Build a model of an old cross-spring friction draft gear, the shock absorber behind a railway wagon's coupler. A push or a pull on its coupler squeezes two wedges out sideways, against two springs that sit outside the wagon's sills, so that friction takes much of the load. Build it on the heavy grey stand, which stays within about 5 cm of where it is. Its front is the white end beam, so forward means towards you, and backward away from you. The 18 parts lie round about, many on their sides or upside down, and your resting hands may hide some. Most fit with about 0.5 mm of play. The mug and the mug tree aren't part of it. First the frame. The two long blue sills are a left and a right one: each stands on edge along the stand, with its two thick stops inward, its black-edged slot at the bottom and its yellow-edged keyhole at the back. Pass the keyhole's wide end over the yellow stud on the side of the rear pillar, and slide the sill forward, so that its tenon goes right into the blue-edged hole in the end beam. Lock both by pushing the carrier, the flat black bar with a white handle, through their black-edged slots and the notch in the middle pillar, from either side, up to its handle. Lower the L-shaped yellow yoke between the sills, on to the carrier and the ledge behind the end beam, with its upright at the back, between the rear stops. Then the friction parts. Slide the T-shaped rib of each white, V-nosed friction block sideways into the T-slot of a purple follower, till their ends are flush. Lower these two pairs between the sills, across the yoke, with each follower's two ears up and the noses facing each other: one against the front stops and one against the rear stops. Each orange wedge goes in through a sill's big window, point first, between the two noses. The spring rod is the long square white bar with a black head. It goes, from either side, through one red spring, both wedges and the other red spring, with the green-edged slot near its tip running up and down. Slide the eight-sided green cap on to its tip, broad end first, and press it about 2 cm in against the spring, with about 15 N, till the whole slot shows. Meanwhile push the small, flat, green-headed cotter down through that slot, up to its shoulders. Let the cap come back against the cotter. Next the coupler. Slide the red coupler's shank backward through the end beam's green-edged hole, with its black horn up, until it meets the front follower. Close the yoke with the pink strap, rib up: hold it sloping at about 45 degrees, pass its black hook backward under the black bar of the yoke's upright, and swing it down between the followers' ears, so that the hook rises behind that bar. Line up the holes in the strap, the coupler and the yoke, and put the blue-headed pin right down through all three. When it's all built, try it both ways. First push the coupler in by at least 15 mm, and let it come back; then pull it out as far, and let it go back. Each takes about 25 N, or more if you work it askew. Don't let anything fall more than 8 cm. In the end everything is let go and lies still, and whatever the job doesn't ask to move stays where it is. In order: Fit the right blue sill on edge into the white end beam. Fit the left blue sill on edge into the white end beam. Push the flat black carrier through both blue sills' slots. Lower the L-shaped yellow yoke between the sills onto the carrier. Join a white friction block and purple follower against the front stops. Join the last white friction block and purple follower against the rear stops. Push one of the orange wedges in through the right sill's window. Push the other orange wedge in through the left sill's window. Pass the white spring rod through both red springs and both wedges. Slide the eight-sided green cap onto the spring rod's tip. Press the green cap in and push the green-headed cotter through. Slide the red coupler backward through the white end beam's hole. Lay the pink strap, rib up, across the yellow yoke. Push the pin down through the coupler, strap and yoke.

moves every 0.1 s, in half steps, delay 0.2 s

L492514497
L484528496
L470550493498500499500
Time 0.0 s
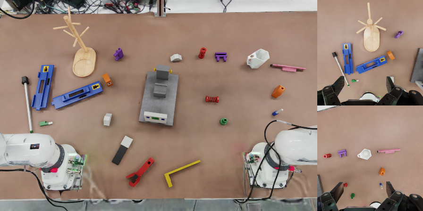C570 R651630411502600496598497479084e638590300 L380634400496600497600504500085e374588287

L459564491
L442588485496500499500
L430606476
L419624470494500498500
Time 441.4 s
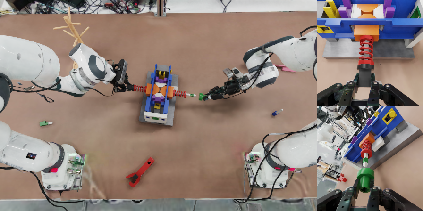C570 R557733349410536475510571569022e624599318 L458735364551586494487500401024e387593301

R495500502
hold
hold
hold
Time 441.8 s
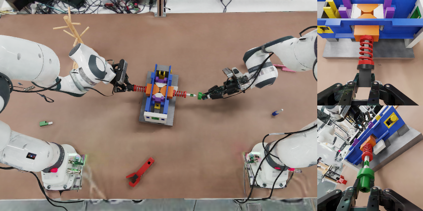C570 R556732350409535476509570570022e624599318 L458735364551586494487500401024e387593301

R498502499
R494502498
R490500498499498497490
R488498498
R487498500
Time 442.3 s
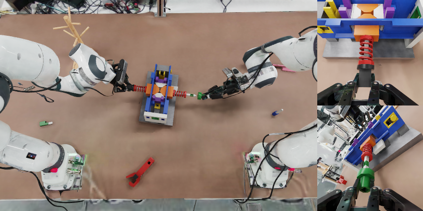C570 R555733350409535476509571570022e624599318 L458735364551586494487500401024e387593301

R489500502
R493502502
R495502502
R497504503
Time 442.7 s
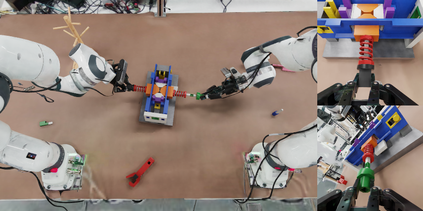C570 R553732350409534475507570571022e623599318 L458735364551586494487500401024e387593301

R497504503
R499502504
R500502506
R500502506
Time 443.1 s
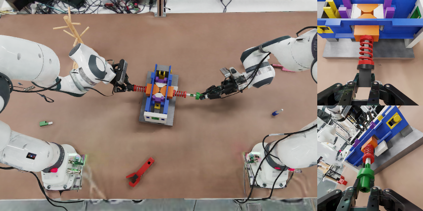C570 R552732350409534475507570571022e623599318 L458735364551586494487500401024e387593301

R500502504
R500504500498502495490
R499506497496502494490
R500508496496502494490
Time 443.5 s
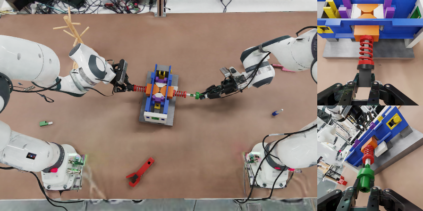C570 R552732350409534475507570571022e623599318 L458735364551586494487500401024e387593301

R500508496496502494490
R501506498498502495490
R500504500
R499502502
R499502502
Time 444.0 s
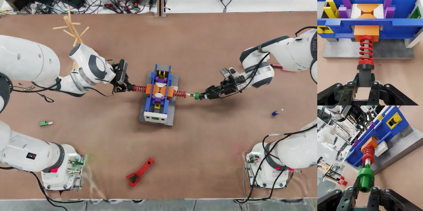C570 R552732350409534475507570571022e623599319 L458735364551586494487500401024e387593301

R497502503
R494504504
R490502505
R488502504
R483502505
R480502503
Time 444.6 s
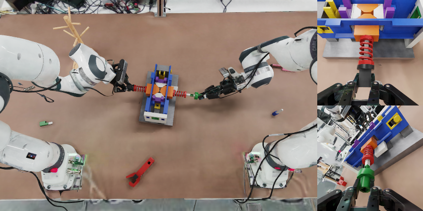C570 R551732350409534476508570571022e622599319 L458735364551586494487500401024e387593301

R484502503
R484502503495500496490
R484502503495500496490
R486502503495502496490
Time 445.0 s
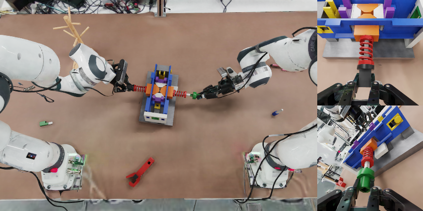C570 R548732351409534476507570571022e622600319 L458735364551586493487500401024e387593301

R484502503
R483502505
R486502503498500495490
R486502503498500495490
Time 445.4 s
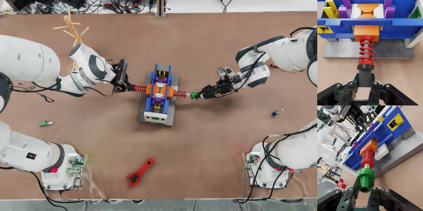C570 R546732351409534476507570571022e621600319 L458735364551586493487500401024e387593301

R483502505498500495490
R486502503496502494490
R484502503496502494490
R484502503496502494490
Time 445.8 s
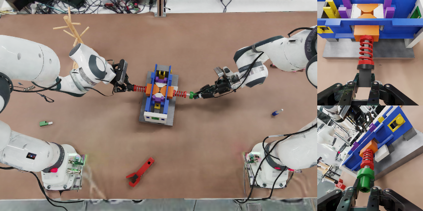C570 R544732351409534476507570571022e620600319 L458735364551586493487500401024e387593301

R486502503
R486502503
R484502503
R484502503
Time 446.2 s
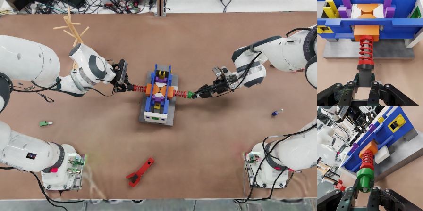C570 R542732351409534476508570571022e619600319 L458735364551586493487500401024e387593301

R484502503
R489502502
R493502502
R497502501
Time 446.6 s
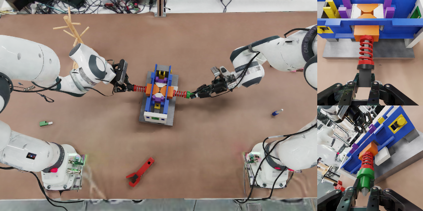C570 R540732352409534476508570571022e619601319 L458735364551586494487500401024e387593301

hold
hold
hold
hold
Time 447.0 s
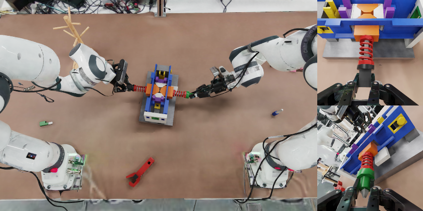C570 R539732352409535476508571570022e618601319 L458735364551586494487500401024e387593301

hold
L494496498499500502528
L490494498500500500528
L487492500500500500528
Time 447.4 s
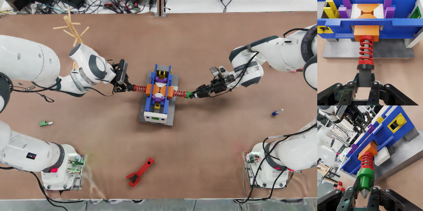C570 R539732352409535476509571569022e618601319 L458735364551586494487500401024e387593301

L485490499500500500520
R503498499502500501520 L474476501500498500509
R503496499503498503520 L465464502
R506496500503498503520 L447442504499498502500
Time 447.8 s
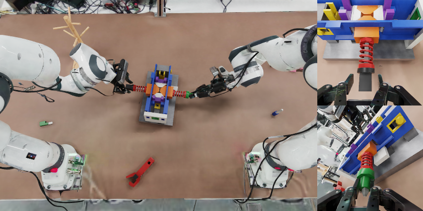C570 R539733352410536476509571570022e618601319 L459734365552585493486501401052e387593300

R510492502503498503513 L429424508498498506500
R526488505 L387424523496496518500
R540482508 L349434534493494530500
R564472517 L313460544490492543493
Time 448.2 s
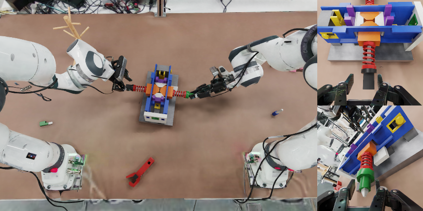C570 R539733352410536476510571570042e618601319 L458728367552585493486501401052e385591298

R583460522505498504500 L296486551487490553493
R579436552515500501500 L288504537485488563493
R565414577524500498500 L287516524486486567500
R529394602539498493500 L290522493488484574500
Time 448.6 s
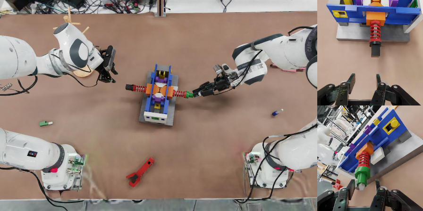C570 R545732356410538477511569572043e620599318 L436722374536593491489495401045e380589292

R497386618550496486500 L291524470489484577500
R469374608561492480500 L296524446492482580500
R450366590565488475500 L296524429494482581500
R434358557569484468500 L299524409498484582500
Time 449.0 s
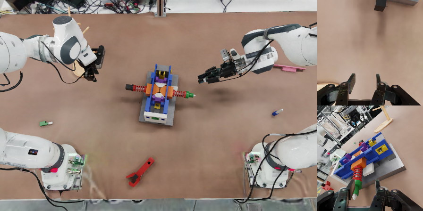C570 R549719373412545487515553584043e624594309 L410725375502599486498486401045e378589293

R430352534573482465500 L300522395499486583500
R431348509572480460500 L314516374505486580500
R434346493571478458500 L328510360507488579500
R441352474567478456500 L361504340509492574500
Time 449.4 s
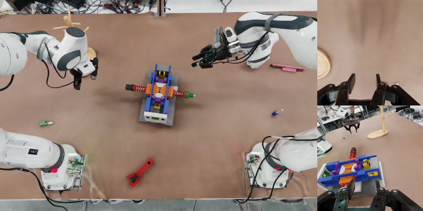C570 R538698385421561502515517597043e626589294 L385730364465592481511484402045e378589293

R444360460563476457500 L384498328511496570500
R451378435554476456500 L407496336512500560500
R459394415551476455500 L413494353513502552500
R474420407540480459500 L415496394514504537500
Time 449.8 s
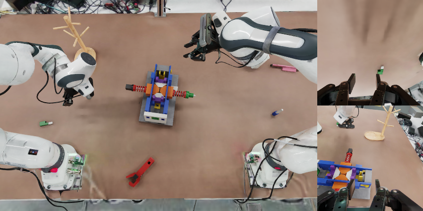C570 R525673381435573519505479598043e629587276 L370735341438575477522489403045e380589292

R491440409533484463500 L412502427513504528500
R509464429522490468500 L417504459510504519500
R524484447515494471500 L425508479509504512500
R534500466509496476500 L440506491508504507500
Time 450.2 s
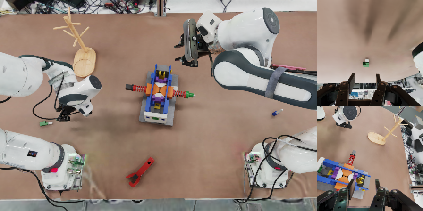C570 R514656365444577530490458590043e632588262 L363737325426564479523495403045e381589291

R535506479504498478500 L451504495507502505500
R538516495501500479500 L457502495505502504500
R538520506500502483500 L462502494505502504500
R538522514499502485500 L463502495505502504500
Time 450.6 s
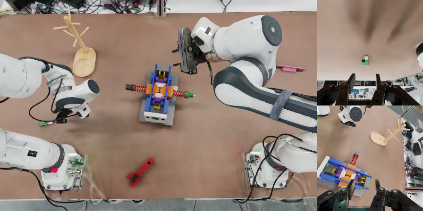C570 R513651356448578534485453587043e634589255 L359737323424562480523497403045e381589292

R537524516499502487500 L463502495505502504500
R537524516497502486500 L468502495
R537524516497502486500 L478500496
R532520512498502489500 L487498500
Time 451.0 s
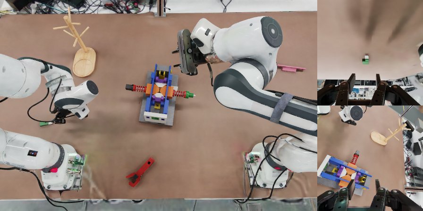C570 R513651355449579534484452586043e634589254 L356738323424562481523498403045e381589292

R521510508498502493500 L496496505
R510504502 L500494506
R503500497 L502494505
R500498496 L502494505
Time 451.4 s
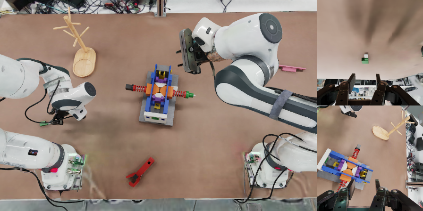C570 R517654358453582534483454587043e633589254 L354738322423561482522499403045e380589292

L502494505
L501496503
hold
hold
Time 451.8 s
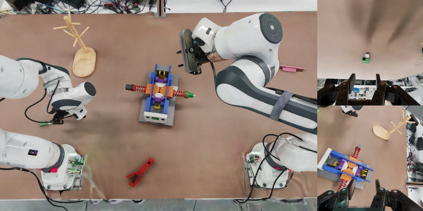C570 R517654357454582534482454587043e633590253 L354738323423562482522500403045e380589291

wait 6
L482524496500502500494
L465550491500502500494
L455570488501500498494
L454586479
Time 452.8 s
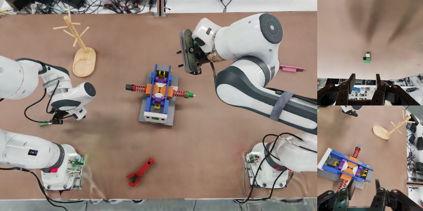C570 R517654357454582534482454587043e633590253 L353738323423562484520500402042e380589292

L460580477496492499500
L463570480496490499500
L469556486496492499500
L472546494498492499500
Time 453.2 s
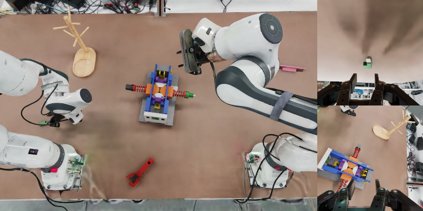C570 R517654357454582534482454587043e633590253 L347746321423562487517501402039e379591300

L477538500500492500500
L478536501500492500500
L480534501500492500500
L481536499500492500500
